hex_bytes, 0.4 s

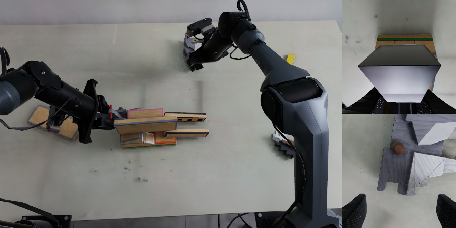R 120 659 513, -22 96 20, 84 8 54, 73. L -151 597 271, 50 87 1, -4 1 100, 33. Camera 717, 2 90 44, 100 -2 0

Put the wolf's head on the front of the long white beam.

7F58188B78008008004268057FF7FD7F8802800AAD
